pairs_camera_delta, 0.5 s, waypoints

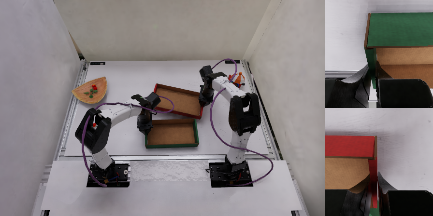R 234 -20 1047, 1 33 94, 97 23 -8, 8. L -88 131 971, 1 49 87, 100 -4 1, 8. Camera 937, -1 -51 -86

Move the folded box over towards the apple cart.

R: position x=+0 y=+0 z=+0 rotation rx=-0.2 ry=-0.2 rz=+0.0 grip=-8 | L: position x=-2 y=+9 z=+3 rotation rx=-1.5 ry=+0.8 rz=+0.4 grip=+28
